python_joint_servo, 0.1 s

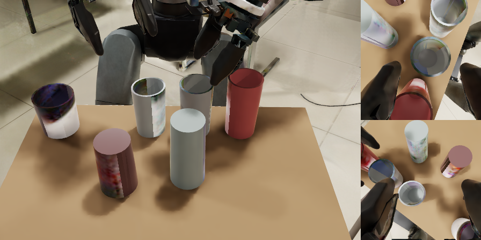R joints -34 -44 19 -15 89 71 -34, 322 -100 109, 57 32 -76, 47 -88 -1, 69. L joints -62 38 -63 6 -32 54 -41, 315 20 59, 13 -47 -87, -97 -24 -2, 64. Camera 806 -57 374, -75 5 -66, 8 100 -1
right.servo_j([-0.594, -0.763, 0.326, -0.268, 1.562, 1.235, -0.591])
right.gripper.move(0.069)
left.servo_j([-1.089, 0.662, -1.099, 0.101, -0.564, 0.948, -0.716])
left.gripper.move(0.064)

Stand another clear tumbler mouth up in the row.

right.servo_j([-0.714, -0.635, 0.452, -0.077, 1.389, 1.186, -0.501])
left.servo_j([-1.104, 0.742, -1.059, -0.018, -0.618, 1.020, -0.733])
